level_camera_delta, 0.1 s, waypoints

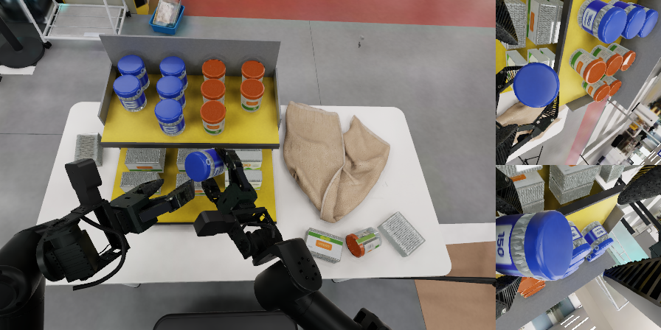R -54 661 344, -48 19 86, 45 -79 42, 68. L -106 607 263, 55 45 71, 78 -57 -24, 92. Camera 866, 5 89 44, 100 -6 0

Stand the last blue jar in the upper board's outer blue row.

R497500498501500501460 L500500501500500500499
